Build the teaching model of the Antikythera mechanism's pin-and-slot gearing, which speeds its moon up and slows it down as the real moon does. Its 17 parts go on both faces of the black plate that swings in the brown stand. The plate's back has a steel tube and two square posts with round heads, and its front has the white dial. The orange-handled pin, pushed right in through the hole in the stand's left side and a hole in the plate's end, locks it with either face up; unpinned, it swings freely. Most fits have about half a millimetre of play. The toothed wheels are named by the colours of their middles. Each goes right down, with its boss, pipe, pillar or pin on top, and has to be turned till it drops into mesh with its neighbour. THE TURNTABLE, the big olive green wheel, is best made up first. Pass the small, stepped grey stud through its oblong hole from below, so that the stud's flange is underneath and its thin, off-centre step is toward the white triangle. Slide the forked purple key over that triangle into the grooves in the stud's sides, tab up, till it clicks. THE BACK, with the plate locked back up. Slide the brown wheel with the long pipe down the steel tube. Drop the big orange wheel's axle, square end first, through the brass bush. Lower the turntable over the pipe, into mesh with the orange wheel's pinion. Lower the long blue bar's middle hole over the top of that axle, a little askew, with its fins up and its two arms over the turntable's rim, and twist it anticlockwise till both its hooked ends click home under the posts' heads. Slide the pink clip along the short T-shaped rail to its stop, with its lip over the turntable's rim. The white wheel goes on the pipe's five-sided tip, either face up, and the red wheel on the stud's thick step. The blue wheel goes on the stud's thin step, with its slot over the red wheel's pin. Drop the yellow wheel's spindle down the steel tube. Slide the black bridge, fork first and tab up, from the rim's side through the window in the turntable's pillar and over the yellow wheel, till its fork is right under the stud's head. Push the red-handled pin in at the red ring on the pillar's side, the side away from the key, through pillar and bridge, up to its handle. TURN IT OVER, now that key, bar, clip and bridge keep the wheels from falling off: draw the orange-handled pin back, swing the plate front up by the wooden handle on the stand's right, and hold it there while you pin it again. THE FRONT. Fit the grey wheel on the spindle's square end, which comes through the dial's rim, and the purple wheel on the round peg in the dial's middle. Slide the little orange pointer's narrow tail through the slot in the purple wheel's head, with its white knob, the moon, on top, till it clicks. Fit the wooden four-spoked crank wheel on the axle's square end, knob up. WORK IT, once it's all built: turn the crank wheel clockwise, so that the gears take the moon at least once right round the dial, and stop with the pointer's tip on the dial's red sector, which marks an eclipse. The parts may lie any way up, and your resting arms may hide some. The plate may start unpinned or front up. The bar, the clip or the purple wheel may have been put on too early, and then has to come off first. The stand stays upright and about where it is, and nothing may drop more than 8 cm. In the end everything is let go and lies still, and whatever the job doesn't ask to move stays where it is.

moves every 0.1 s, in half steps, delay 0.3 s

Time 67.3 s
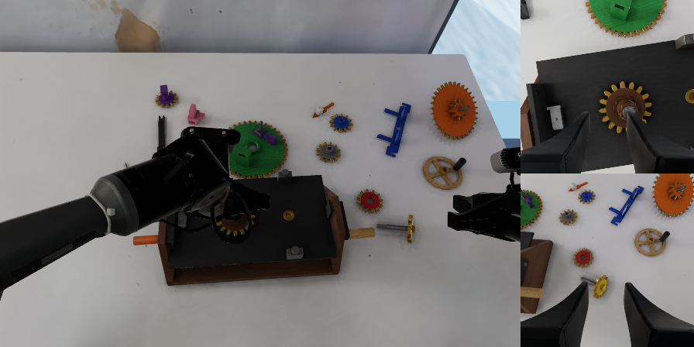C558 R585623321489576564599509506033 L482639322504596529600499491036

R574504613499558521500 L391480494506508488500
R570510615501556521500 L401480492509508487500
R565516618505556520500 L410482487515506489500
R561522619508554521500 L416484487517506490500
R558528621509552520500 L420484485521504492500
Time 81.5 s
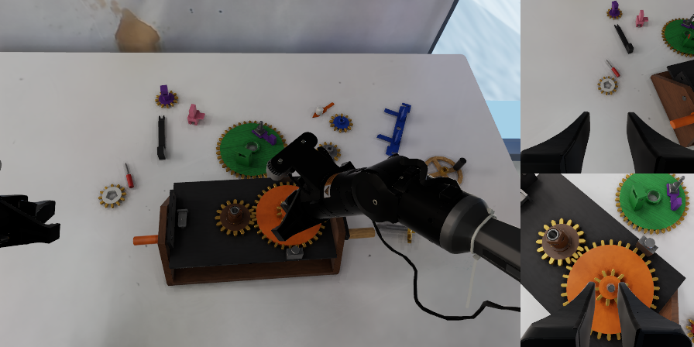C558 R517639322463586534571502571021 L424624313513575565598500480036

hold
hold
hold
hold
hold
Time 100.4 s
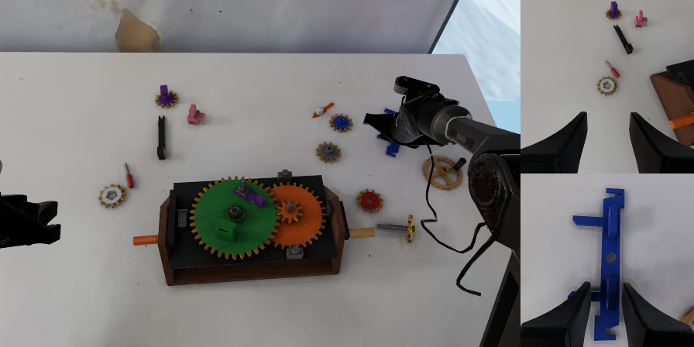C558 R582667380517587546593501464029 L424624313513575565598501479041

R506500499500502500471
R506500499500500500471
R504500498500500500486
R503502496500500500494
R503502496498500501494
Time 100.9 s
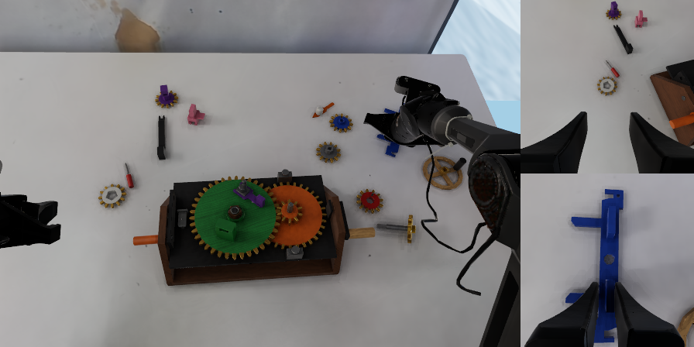C558 R582667381517587547593501464007 L424624313513575565598501479041

R501502497498500501494
R500484496
R500468496
R500452496
R499438498
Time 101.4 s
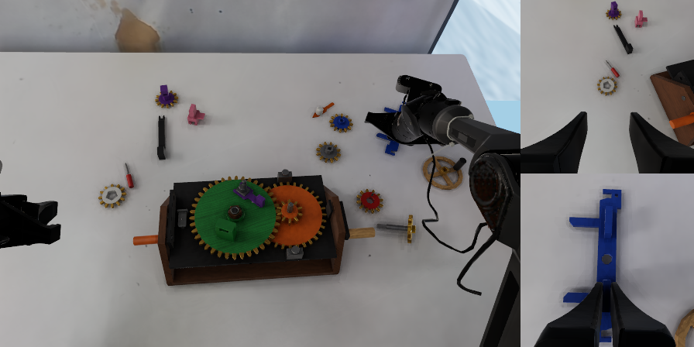C558 R583667381517587547593501464007 L424624313513575565598501479041

R499448503
R499464503
R498480501
R497486499
R498486501
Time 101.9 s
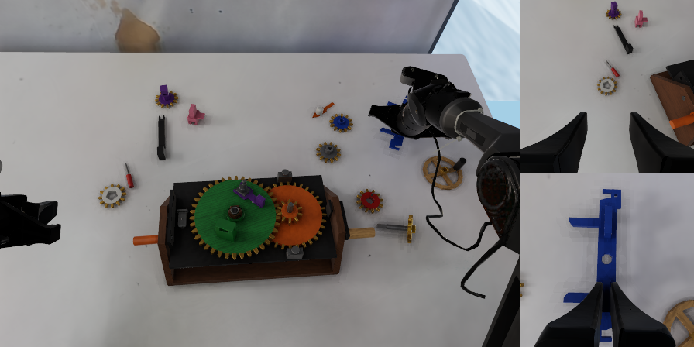C558 R583661381517587546593501464007 L424624313513575565598501479041

R496486502
R498486501
R498490501
R498494501
hold
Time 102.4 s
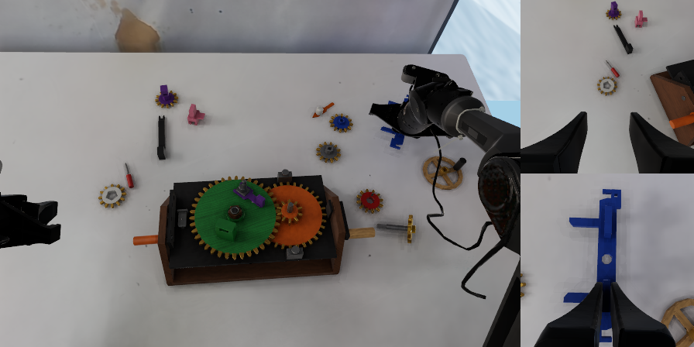C558 R583659380517587546593501463007 L424624313513575565598501479041

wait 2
R458484487500496500494
R416466473500494500494
R386456457501492502494
R375456447499490503494
R384462438498490501494
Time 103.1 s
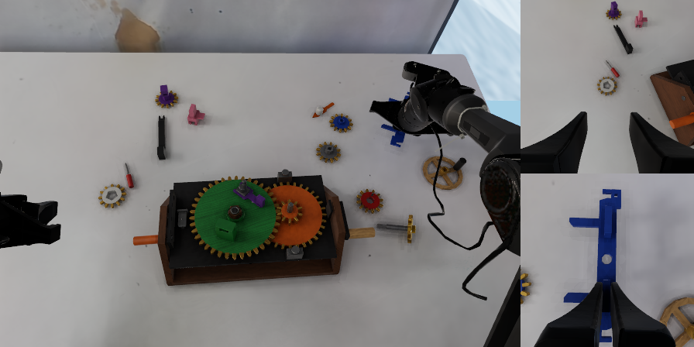C558 R579656380516587547593502464007 L424624313513575565598501479041

R392464432497492499494
R397466423497492499494
R401468417496492500494
R406472410495492498494
R411476405496492497494
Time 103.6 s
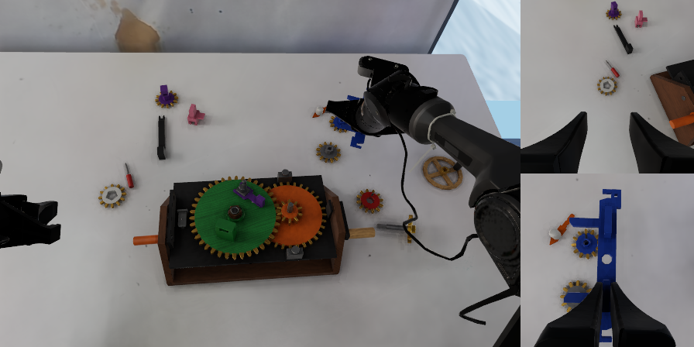C558 R552645368510587549596504473007 L424624313513575565598501479041

R418480397496492497494
R422482393496492495494
R431484387497494495494
R440488383497494493494
R452492385498494492494
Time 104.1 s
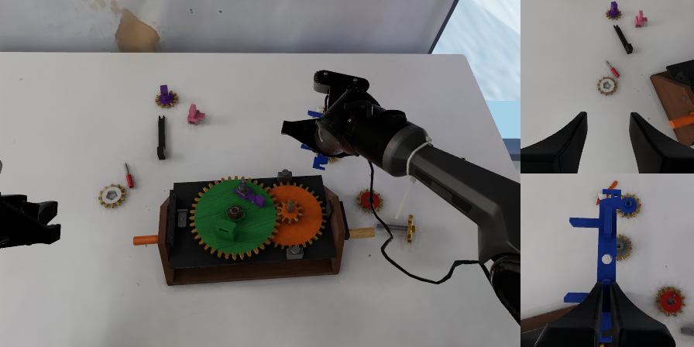C558 R531637349505587548598505480007 L424624313513575565598501479041

R461494390498494492494
R473498397498496492494
R480500403499496489494
R494518432500498491494
R503534459501500493494
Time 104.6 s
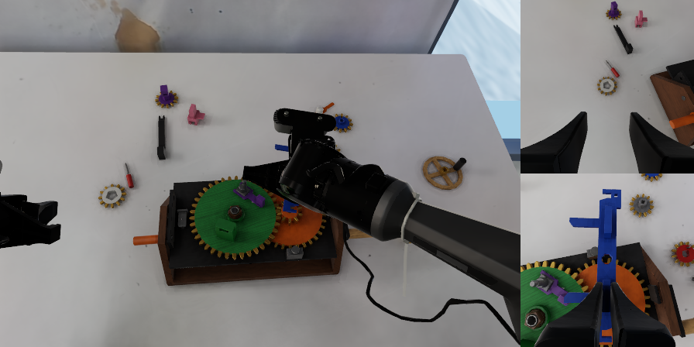C558 R517633325503588548599504487007 L424624313513575565598501479041

R509536482501502493494
R507530492502500495494
R502520499
R501514502
R499512503
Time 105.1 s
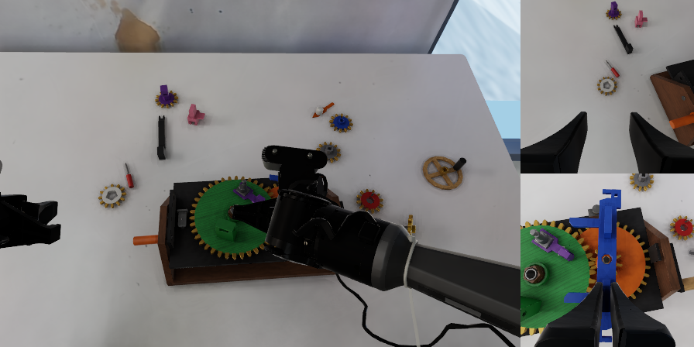C558 R517636315506588547599500487006 L424624313513575565598501479041

R501512502
R501510502
R502510504
R501510502
R501508502
R500508500
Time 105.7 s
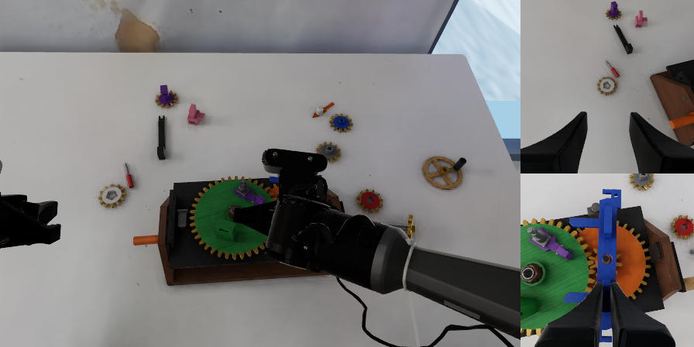C558 R517637315506588547599500487006 L424624313513575565598501479041

R500504500
hold
hold
hold
R500504500
